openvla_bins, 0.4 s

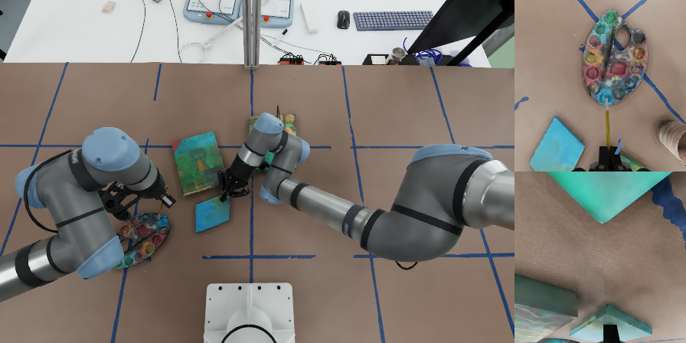R -114 91 819, -50 76 42, 77 61 -20, 0. L -272 75 698, -6 37 93, -76 -62 20, 5. Camera 829, 2 -34 -94

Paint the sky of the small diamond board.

128 128 128 128 128 128 1 129 133 143 128 128 128 0
